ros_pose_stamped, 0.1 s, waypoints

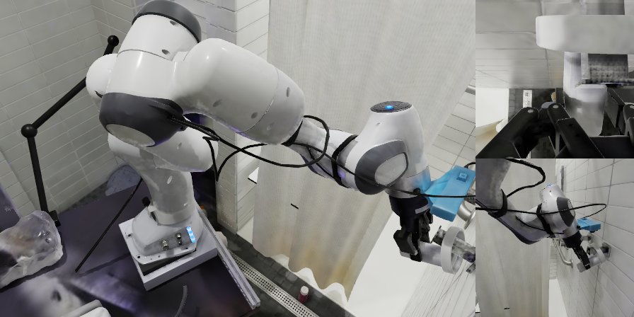R 386 -457 672, 16 -45 -88, -94 -34 0, 42. Camera -172 -637 1370, 36 62 -70, 86 -50 0
pose: {position: {x: 0.3858, y: -0.4575, z: 0.6724}, orientation: {x: 0.793, y: -0.558, z: 0.198, w: 0.143}}
gripper: {position: 0.0418}

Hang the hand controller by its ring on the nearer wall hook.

pose: {position: {x: 0.3886, y: -0.4568, z: 0.6724}, orientation: {x: 0.793, y: -0.558, z: 0.198, w: 0.143}}
gripper: {position: 0.0018}
